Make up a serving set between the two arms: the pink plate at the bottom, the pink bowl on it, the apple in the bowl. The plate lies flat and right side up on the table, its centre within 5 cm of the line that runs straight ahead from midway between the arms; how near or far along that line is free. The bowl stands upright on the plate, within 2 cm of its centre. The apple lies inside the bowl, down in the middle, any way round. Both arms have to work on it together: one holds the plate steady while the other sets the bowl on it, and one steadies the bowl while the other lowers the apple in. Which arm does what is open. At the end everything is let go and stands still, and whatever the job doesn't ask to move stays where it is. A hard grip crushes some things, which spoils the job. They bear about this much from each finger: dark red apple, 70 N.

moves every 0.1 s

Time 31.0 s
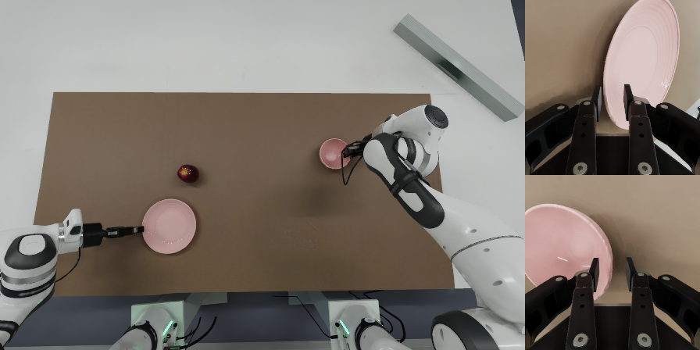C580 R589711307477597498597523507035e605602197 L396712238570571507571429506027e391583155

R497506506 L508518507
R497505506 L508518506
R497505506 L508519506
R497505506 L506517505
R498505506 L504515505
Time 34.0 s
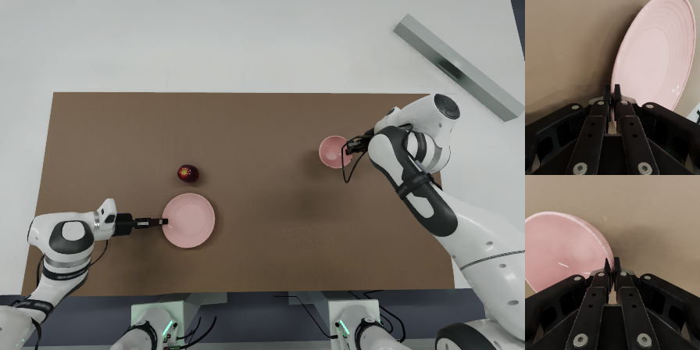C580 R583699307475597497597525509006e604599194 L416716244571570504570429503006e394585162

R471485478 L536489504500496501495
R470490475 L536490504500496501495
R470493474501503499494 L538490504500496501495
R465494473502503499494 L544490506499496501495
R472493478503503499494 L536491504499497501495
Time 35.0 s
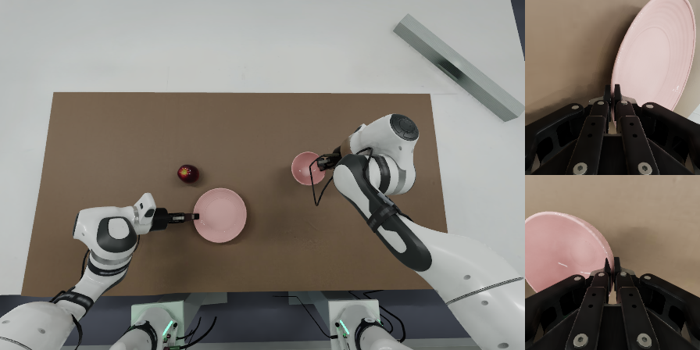C580 R558697291477597494597524509006e598593184 L445715249571571505571429503006e401585162

R469492477504504500494 L540495514499497500495
R465493474503504500494 L546496516499497500495
R472493478503503499494 L537497513499497500495
R471492478503503499494 L534497513498497500495
R469492477504504500494 L532497513499496500495
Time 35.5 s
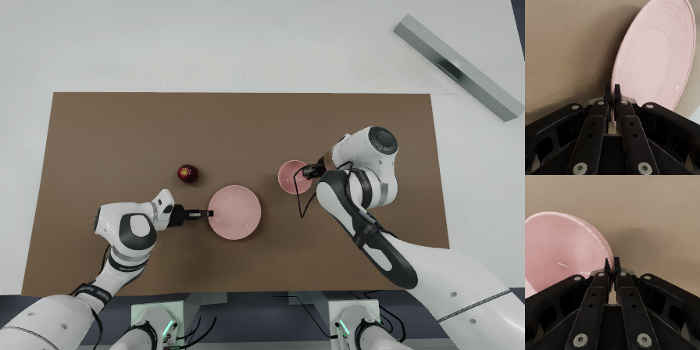C580 R545697283477597494597524509006e595591180 L459715252570571504571429502006e404586165

R465493475504504500494 L534495514499496500495
R473493479504504500494 L527495511499496500495
R472492478504504500494 L523496509499497500495
R470492477504504500494 L518497509499497500495
R465492475503504500494 L516497509499496500495
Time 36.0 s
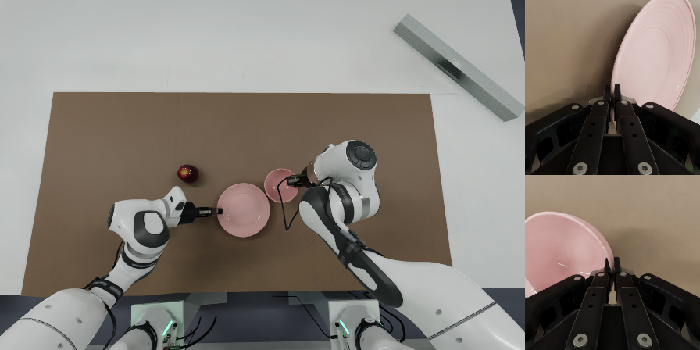C580 R534697276477597495597524509006e592589177 L467715254570571504571430502006e406587168

R473492480503503500494 L513496508499496499495
R471492479504503500494 L514497507499496499495
R470492479504503500494 L514498507499497500495
R465493476504504500494 L515500507500497500495
R474492480504504500494 L513498507500497500495
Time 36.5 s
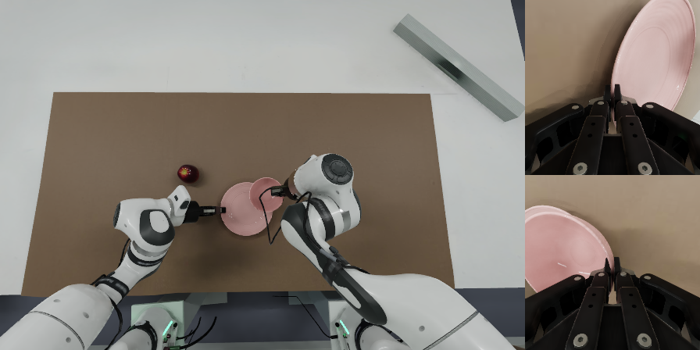C580 R520697267477597494597524509006e589589175 L470717255570571504571430503006e407588171

R473494480504504500494 L514501507500497500495
R472496479504503500494 L514503508500497499495
R478496483504503500494 L512502507
R482505486504503500494 L510502506
R487514490504503499494 L507502504
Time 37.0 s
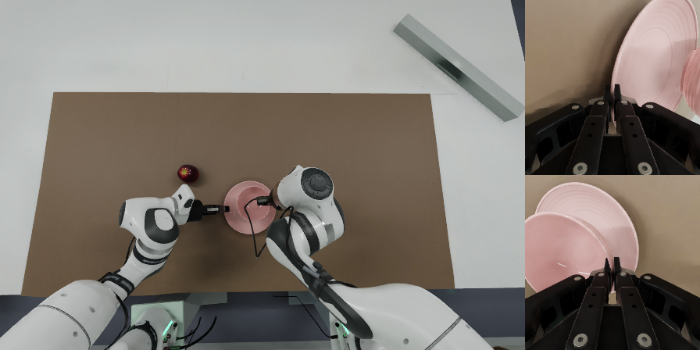C580 R510699261476597494597524509006e587589174 L473718256571570505570429504006e408589172

R493524495504503499494 L505501503
R496530498504503499494 L505501503
R498528502504503499494 L505501503
R498523504504503499494 L504501502
R499517504504502499494 L503501502
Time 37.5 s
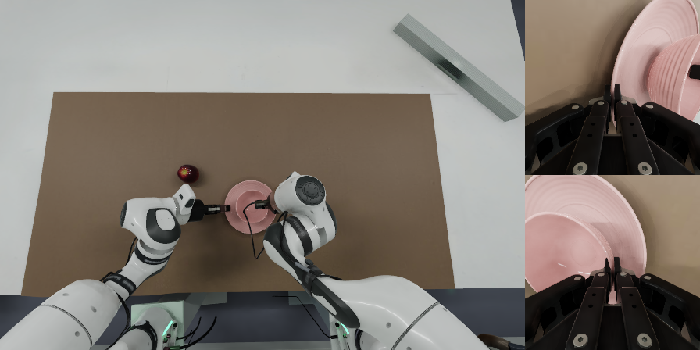C580 R509709259476597494597525507006e586590177 L474718257571570506570429505006e408589173

R499512504504502499494 L502501502
R499507503504502499494 L501502501
R500507502504501498494 L500502500
R500506502503501498494 L500502500
R500506502503501498494 L500502500
R500506502503501498494 L500502500
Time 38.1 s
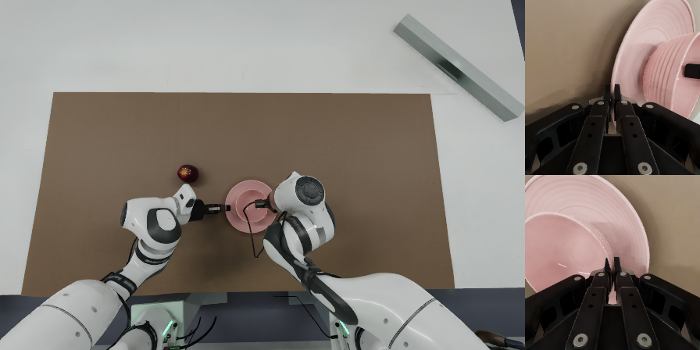C580 R509710259475597495597525507006e586591177 L474717257571570506570429505006e408589173

R500506502503501498494 L500502500
R500506501503501498494 L500502500
R501506500 L500502500
R503505500 L500502500499500501517
R504505499 L500502500499500501517
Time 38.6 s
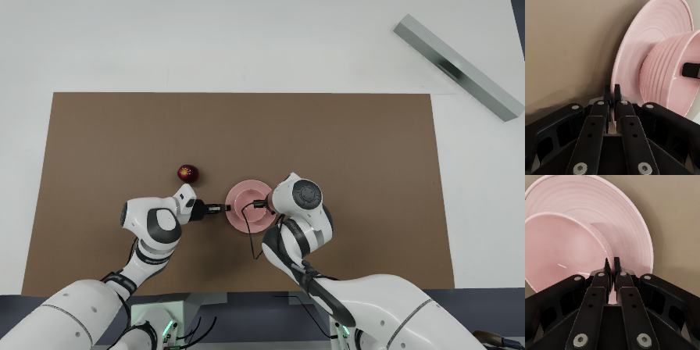C580 R508711260476597498597524508006e585591177 L474717257571570506570429505011e408589173

R504505499 L500502500499500501517
R503502501 L500501500499500500507
R503502500 L491493499
R503502500 L483486498
R503502500 L474474501498498502500
R503502500 L465463503496497503500
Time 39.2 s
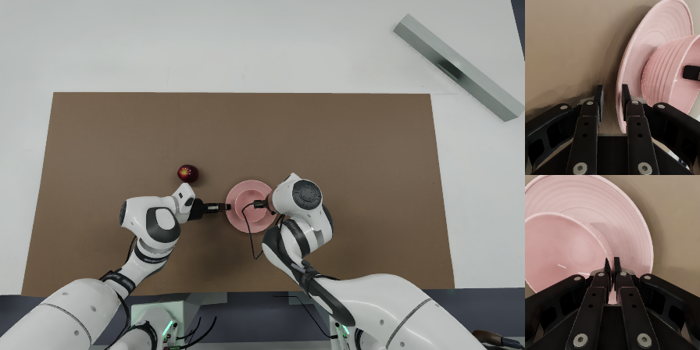C580 R508711260476597498597524508006e585591177 L472717258569572506571430506022e407589172

R503502500 L466458502496497502500
R503502500 L468452506492494504500
R503502500 L470450508487491507500
R503502500 L478459505489492506500
R503502500 L478459508488491507540
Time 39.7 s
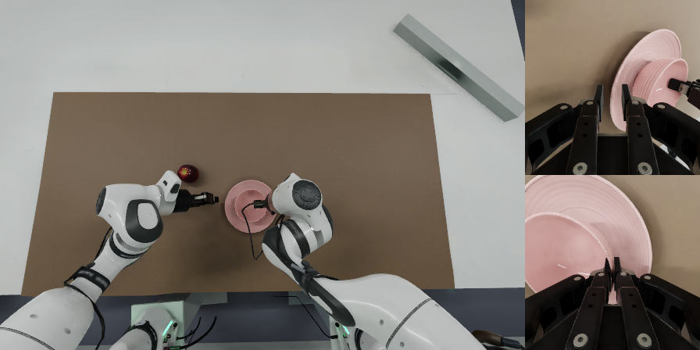C580 R508711260476597498597524508006e585591177 L462705264563577504575437520023e405586167

R503502500 L475461509486490509540
R503502500 L478468505488492507540
R503502500 L474467510487491507540
R503502500 L469469513485489509540
R503502500 L473475509488492508527
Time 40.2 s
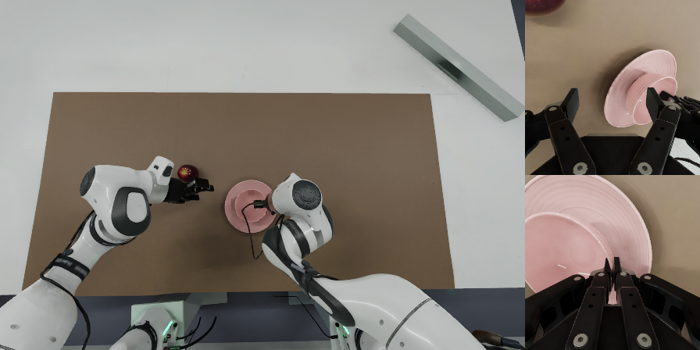C580 R508711260476597498597524508006e585591177 L457698269556583500577448536073e404586166

R503502500 L470479516486491508514
R503502500 L467486520484489510500
R503502500 L472492517486491508500
R503502500 L470496523485491509500
R503502500 L467499525483490510500
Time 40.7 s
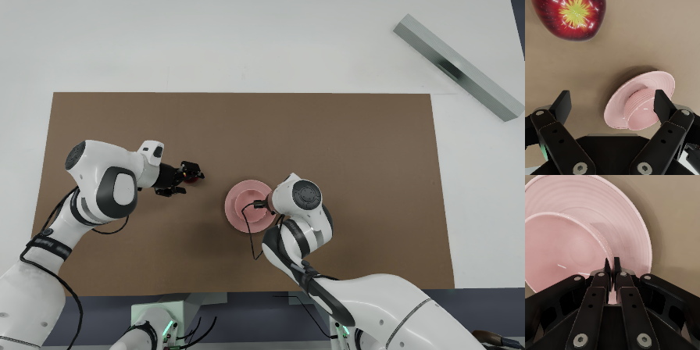C580 R508711260476597498597524508006e585591177 L449693276548587494576462552087e402588171

R503502500 L472499519486492509500
R503502500 L470500522486491509500
R503502500 L469502521486490510500
R503502500 L471500518486491510500
R503502500 L472499517487492509500
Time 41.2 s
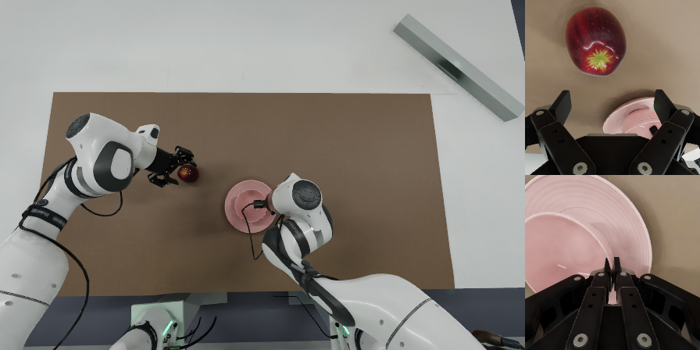C580 R508711260476597498597524508007e585591177 L441696285541590485572479566087e402594183

R503502500 L474498515489493508500
R503502500 L475498513490494508500
R503502500 L477497510491494507500
R503502500 L479495507492495506500
R503502500 L482493504493496505500
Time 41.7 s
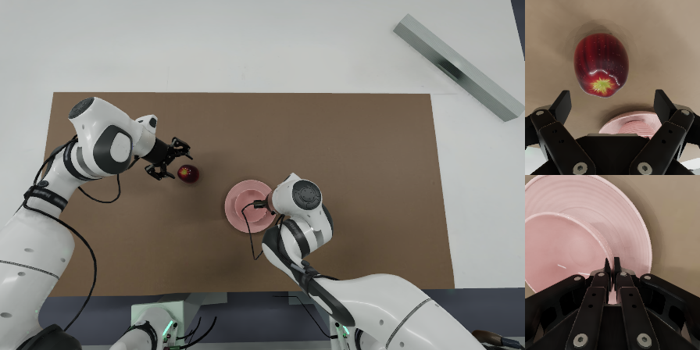C580 R508711260476597498597524508007e585591177 L436698291537590478568490573087e402600192

R503502500 L482492502494497505500
R503502500 L482492502494497506500
R503502500 L481492502494497506500
R503502500 L481493502494497506500
R503502500 L483492500495497505500
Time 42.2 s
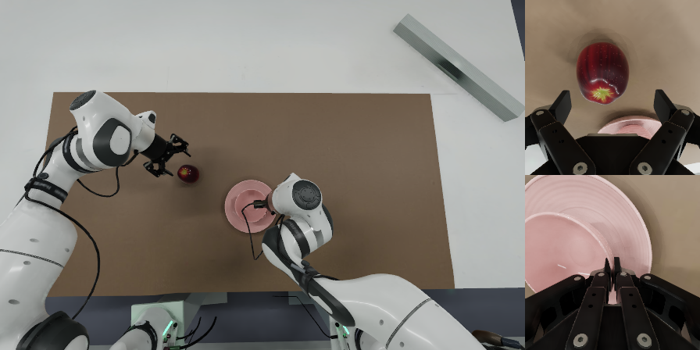C580 R508711260476597498597524508007e585591177 L434699294535590476566495575087e402603196

R503502500 L485492499496498504500
R503502500 L486491497496499504500
R503502500 L487490495497499504500
R503502500 L487489495497499504500
R503502500 L487489494497499504500
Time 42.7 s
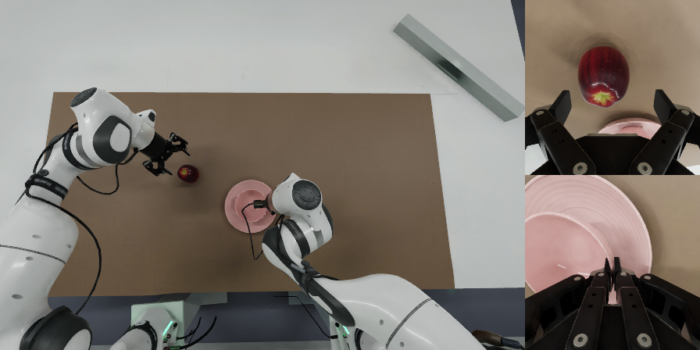C580 R508711260476597498597524508007e585591177 L432699294534590474565497576087e402604197

R503502500 L489490495498499503500
R503502500 L492493496
R503502500 L496495497
R503502500 L499497496
R503502500 L500497497
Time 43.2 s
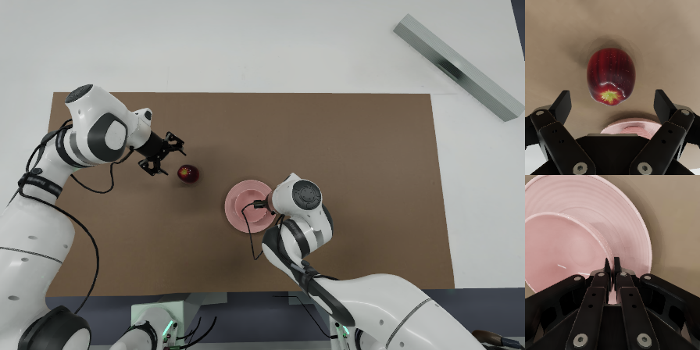C580 R508711260476597498597524508007e585591177 L430697294532591473565500576087e401604197

R503502500 L500498497
R503502500 L500498497
R503502500 L500499497
R503502500 L500500497
R503502500 L500501497
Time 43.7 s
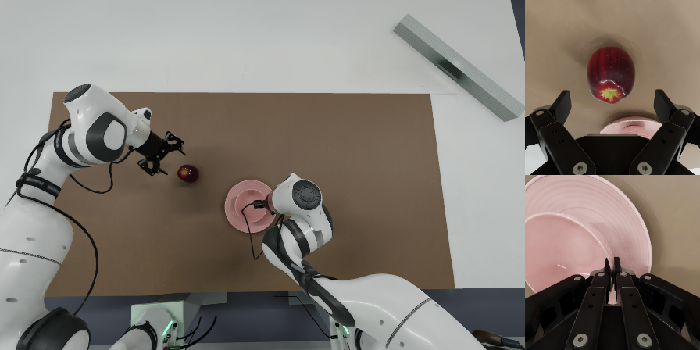C580 R508711260476597498597524508007e585591177 L430696294532591473565500576087e401604197

R503502500 L500501497
R503502500 L501501498
R503502500
R503502500
R503502500
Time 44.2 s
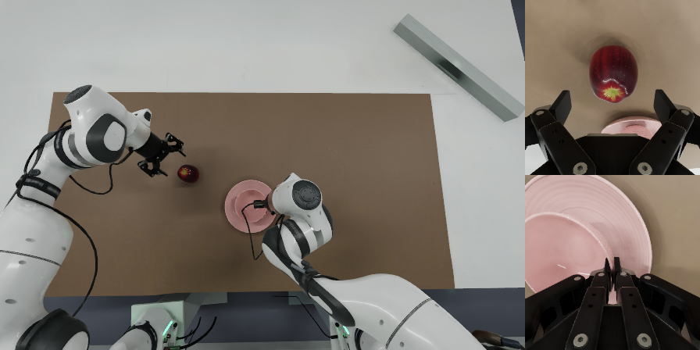C580 R508711260476597498597524508007e585591177 L430697293532591473565500576087e401603196

R503502500
R503502500
R503502500 L503508499
R503502500 L506516497
R503502500 L510525494
R503502500 L512529493
R503502500 L510523495
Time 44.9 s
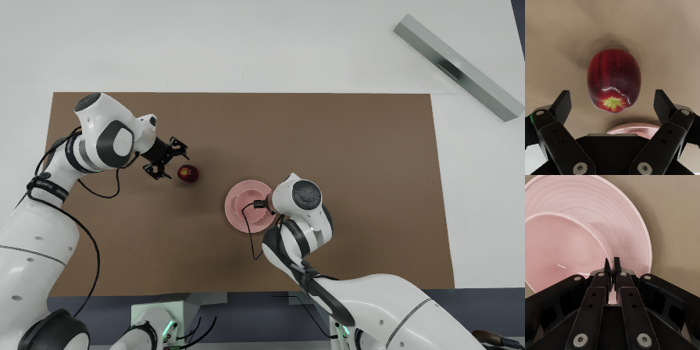C580 R508711260476597498597524508007e585591177 L432703291532591473564501576087e402603196

R503502500 L510521496
R503502500 L509518498
R503502500 L509517498
R503502500 L508516499
R503502500 L507513501
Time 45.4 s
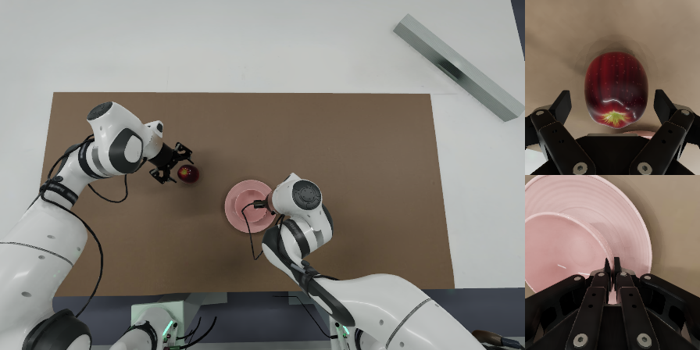C580 R508711260476597498597524508007e585591177 L433709289531591473564501576087e402603196

R503502500 L507511502
R503502500 L507511502
R503502500 L508511502
R503502500 L508512502
R503502500 L508512503
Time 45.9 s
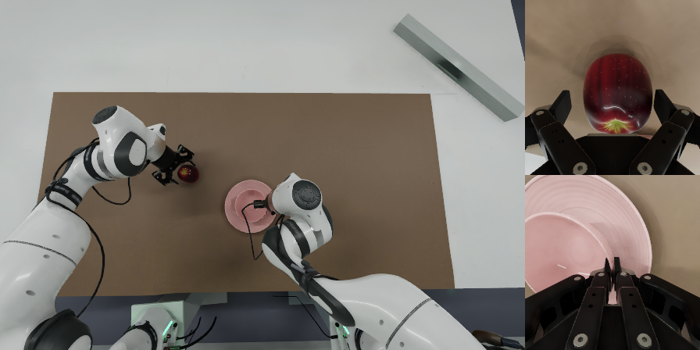C580 R508711260476597498597524508007e585591177 L434712287531591473564501576087e403603196

R503502500 L507509504
R503502500 L506507505
R503502500 L505506505
R503502500 L505505506
R503502500 L505505506500501498460
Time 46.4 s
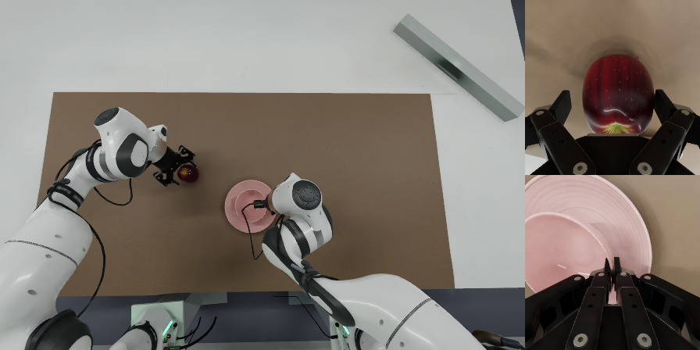C580 R508711260476597498597524508007e585591177 L435713287530591473564501576087e403603196

R503502500 L505505505500501498460
R503502500 L505504505500501498460
R503502500 L503504505500500498460
R503502500 L503504505500500498460
R503502500 L503504505500500499460
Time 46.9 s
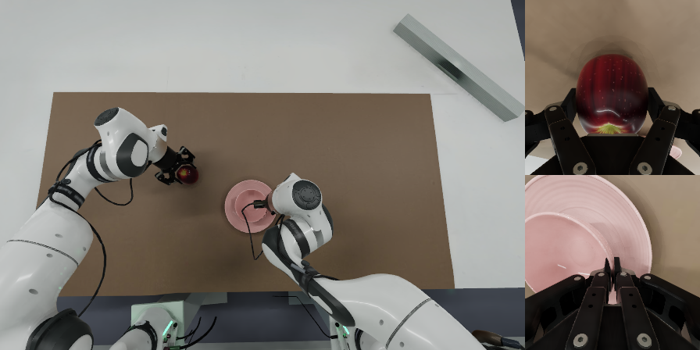C580 R508711260476597498597524508007e585591177 L435713287532591473565500576073e403603196

R503502500 L503504505
R503502500 L503504504
R503502500 L502504503
R503502500 L501504502
R503502500 L501504502
R503502500 L501504502
R503502500 L501504502
R503502500 L501504502
R503502500 L501504502
R503502500 L501504502
R503502500 L501504502
R503502500 L501504502
R503502500 L503494500500496500490
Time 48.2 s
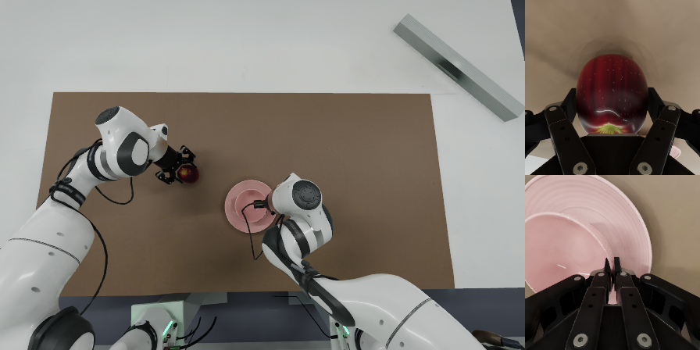C580 R508711260476597498597524508007e585591177 L436713288532591473565500576073e403604197

R503502500 L505485499500492500490
R503502500 L510471495500487500490
R503502500 L512458489500483501490
R503502500 L510451485500482502490
R503502500 L514449475500481502490
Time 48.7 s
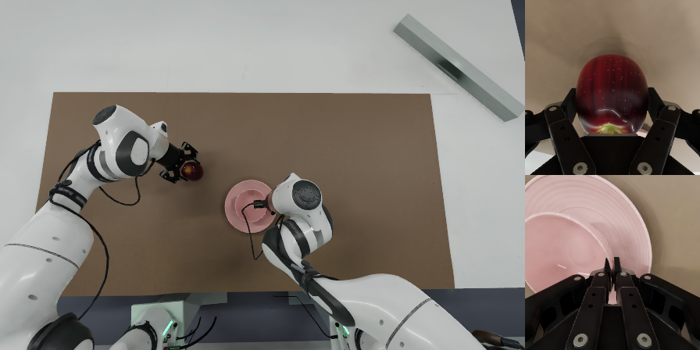C580 R508711260476597498597524508007e585591177 L441708290537590476555499583073e404603195

R503502500 L519452466500480502490
R503502500 L520459461500480502490
R503502500 L524468456500479502490
R503502500 L526474453500479502490
R503502500 L526479453500479501490
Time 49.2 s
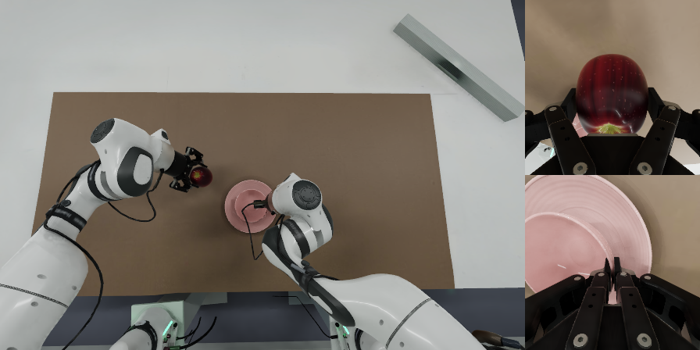C580 R508711260476597498597524508007e585591177 L453698282541590486534500594073e406594182

R503502500 L527481452500479501490
R503502500 L528482452500479501490
R503502500 L526483453500480502490
R503502500 L527482453500480502490
R503502500 L527482453501479501490
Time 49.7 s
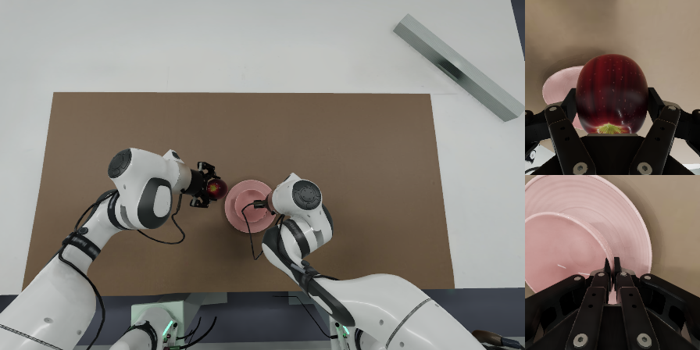C580 R508711260476597498597524508007e585591177 L466696273543590494514500599073e408588172

R503502500 L524482456501480501490
R503502500 L525484458501483501490
R503502500 L527485461501486501490
R503502500 L530489470501490501490
R503502500 L533492477501493501490
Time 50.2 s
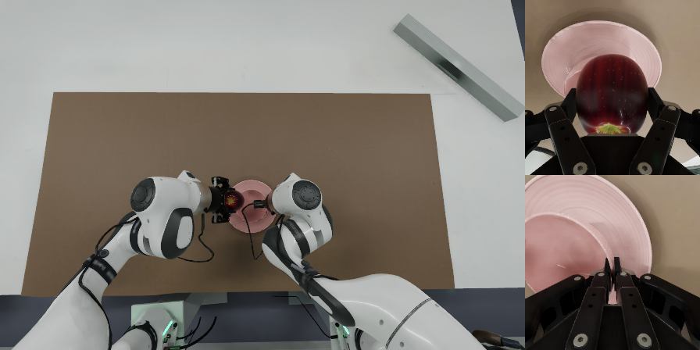C580 R508711260476597498597524508007e585591177 L481695263543590501496500600073e409586163

R503502500 L528498485501495501490
R503502500 L523504491501496501490
R503502500 L515511495500497502490
R503502500 L510516498500497502490
R503502500 L508517499
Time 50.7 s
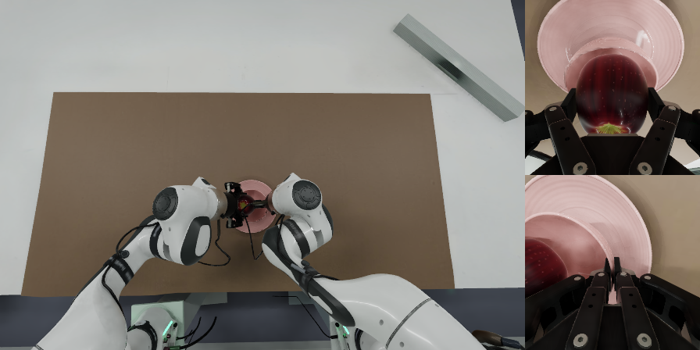C580 R508711260476597498597524508007e585591177 L491700259543590503494500600073e412587166

R503502500 L507516500
R503502500 L508515500
R503502500 L509514500
R503502500 L509512500
R503502500 L509511500
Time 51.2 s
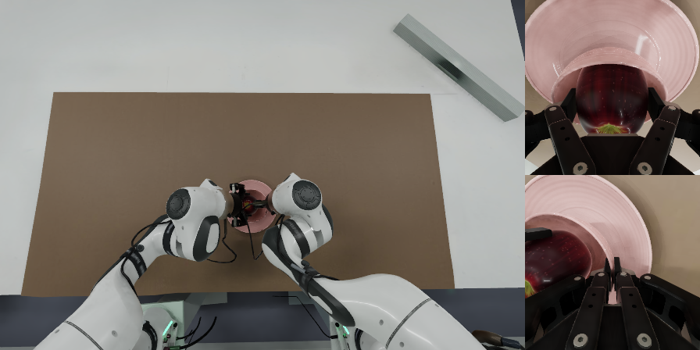C580 R508711260476597498597524508007e585591177 L494708259542591503493500600073e415589171

R503502500 L506505499
R503502500 L502501500
R503502500
R503502500 L498499499
R503502500 L498499499
R503502500 L498499499
R503502500 L498499499500499500514
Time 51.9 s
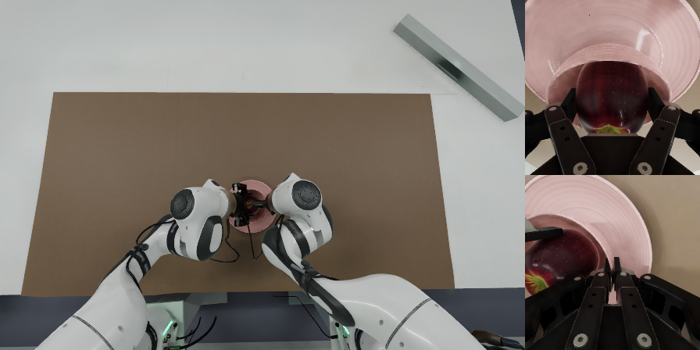C580 R508711260476597498597524507006e585591177 L496709260542591503493500600073e416590172

R503502500 L498499498500499500509
R503502500 L498499498500499500509
R503502500 L498499498500499500506
R504502499 L492489499
R504502499 L490480498
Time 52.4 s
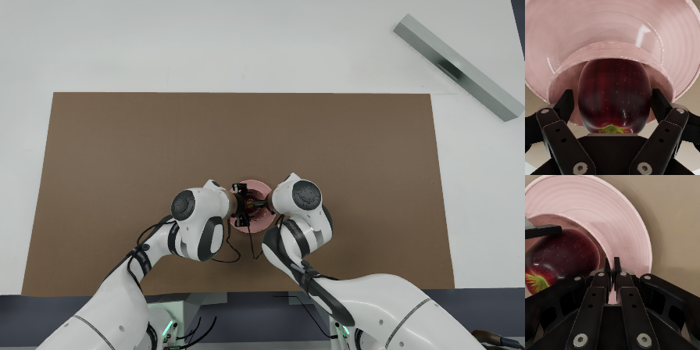C580 R508711260476597499597524507006e585591177 L496709260542590504492500600082e416590172

R504500499499500499514 L485468497
R504499499499500499510 L481456497
R504499499499500499510 L473449494500501501505
R502497500 L468447491500502501505
R500493500 L472461489500502502505
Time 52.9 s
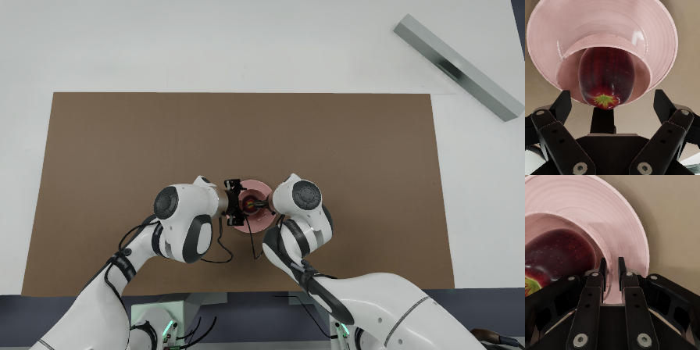C580 R509713259477597498597523507016e585591178 L491697262544590505490500600087e412587166

R502486501 L467465487500502503500
R504479501 L463468486500502503500
R505473501 L460467486500502503500
R509461501 L452459485500503503500
R511451501 L447453484500503503500
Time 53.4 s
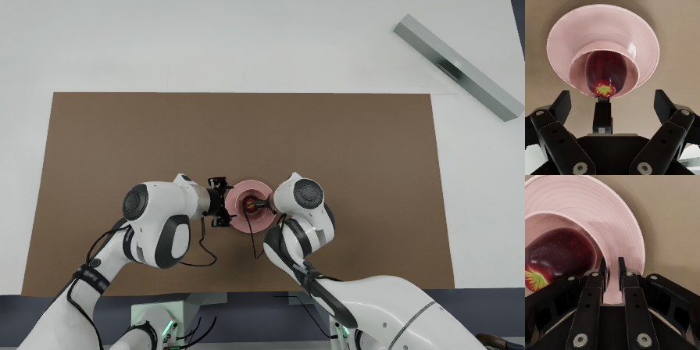C580 R510709260478598498597522507016e586590176 L481686261544590505489501599088e407584157

R518445501 L451457483501504503500
R524443501 L457463483501504503500
R523451500 L469475483501504503500
R523455499500499503540 L479486484501504503500
R521460498500498504540 L486493486501504502500
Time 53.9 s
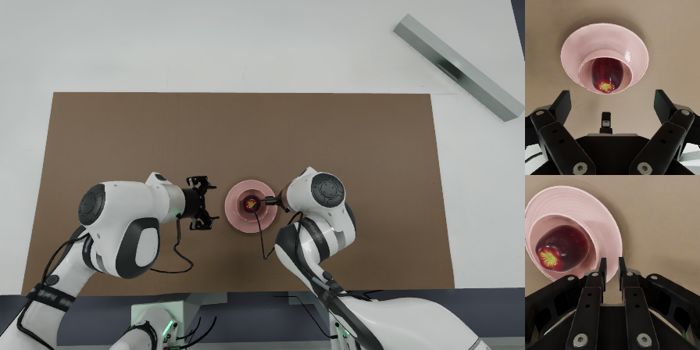C580 R519694262481598499598519505023e589586167 L471675260544590505488500599088e404582149

R519464497499498505540 L489496487500504502500
R516467496499498505540 L490496488500504502500
R511471495499498504540 L490495489500504502500
R508474494500497504532 L490495489501504502500
R505476494500497505519 L491494490501503502500
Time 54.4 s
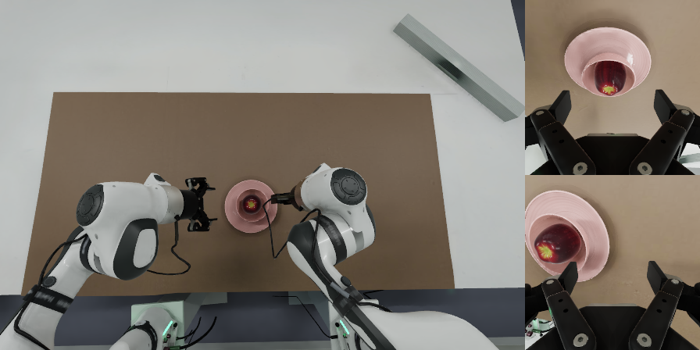C580 R526687262481598499598519505082e592584163 L469675259543590504490500599088e403582148

R504478494500497505506 L494495492
R504480494499497505500 L498497494
R503480494499498505500 L500499497
R503480494499498505500 L502501499
R502480494499497505500 L503502501
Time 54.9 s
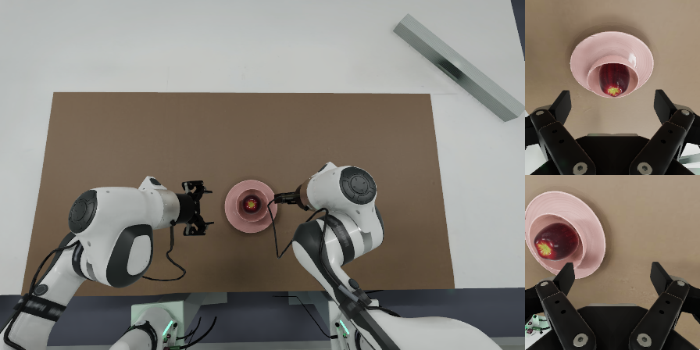C580 R529684263481598499598519505088e592584161 L467674256542591504492499600088e402582145

R500481494500497505500 L502502502
R498483494500497505500 L502501503
R497485494500497505500 L501501503
R496486494499497505500 L501501503
R496487494499497505500 L501501503
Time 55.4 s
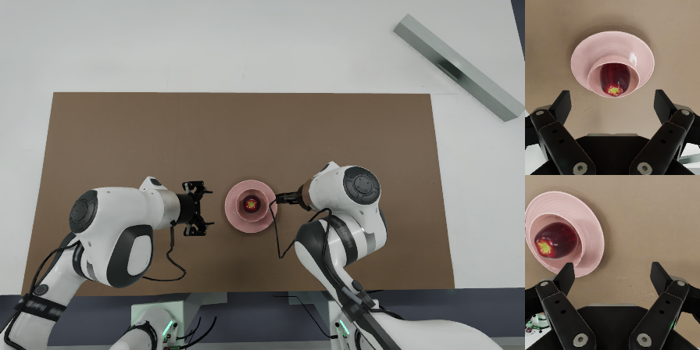C580 R530683262480598499598520505088e593583160 L468674256542591504492499600088e402582145

R496487494499498505500 L501501503
R497488495500498504500 L501501503
R498491496 L502501503
R498496497 L502501503
R499500498 L502501503
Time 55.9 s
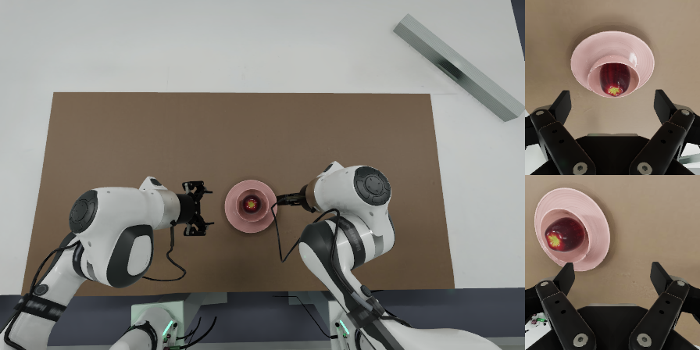C580 R529679261476597499597524507088e593583158 L468674256542591504492499600088e402582145

R499503499 L501501503
R500504499 L501501503
R500503500 L501501502
R500502501 L501500502
R499501501 L501500502
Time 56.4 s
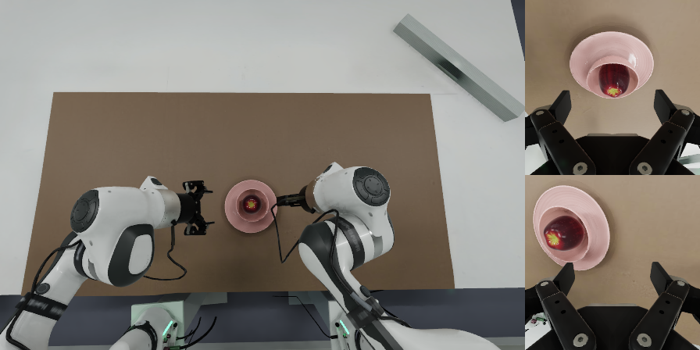C580 R529680261477597498597523507088e593583158 L468674257542591504492499600088e402582145

R499501502 L501499501
R499501502 L501499501
R499501502
R499501502
R499501502
R499501502
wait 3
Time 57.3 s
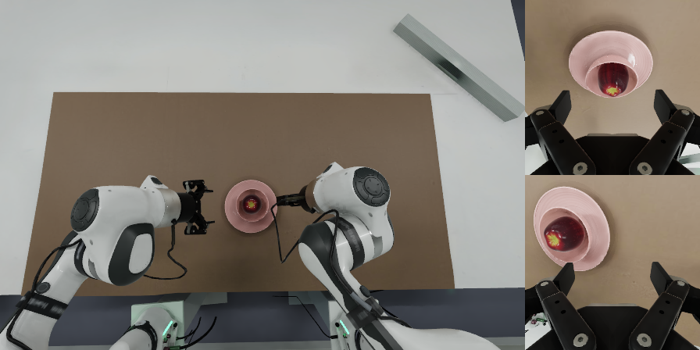C580 R529680261476597498597524507088e593583158 L468674257542591504492499600088e402582146

hold
hold
hold
hold
hold
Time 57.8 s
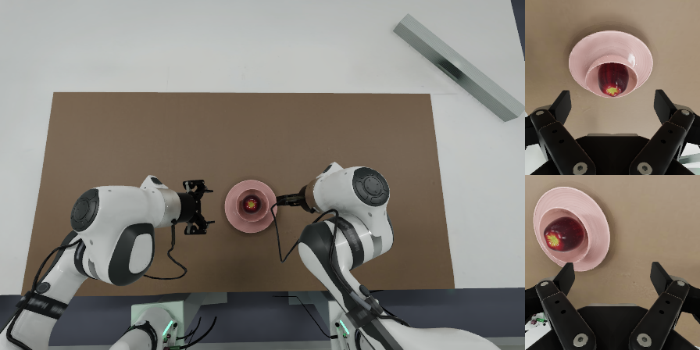C580 R529680261476597498597524507088e593583158 L468674257542591504492499600088e402582146

hold
hold
hold
hold
hold
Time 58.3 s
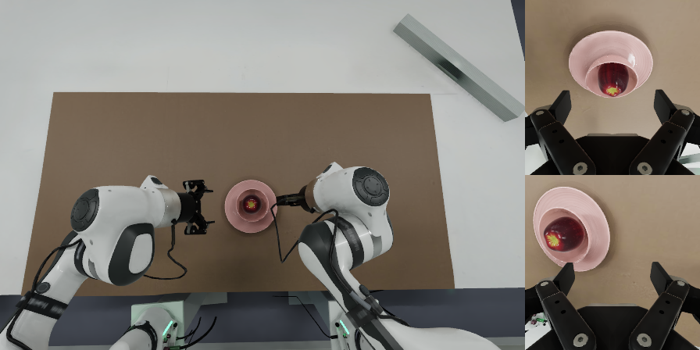C580 R529680261476597498597524507088e593583158 L468674257542591504492499600088e402582146

done
